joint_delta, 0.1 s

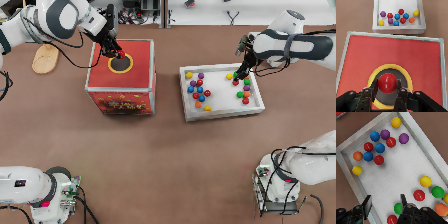R joints 24 -8 -13 -143 20 133 -61, 435 -384 195, -7 26 -96, 85 -48 -19, 51. L joints -4 -1 -26 -114 -24 124 71, 488 168 352, 1 -40 -92, -100 -1 -1, 33. Camera -73 23 1027, 38 -5 -92, -9 -100 2

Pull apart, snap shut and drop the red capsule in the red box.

R490600502529373587478499 L500512496491536507480467
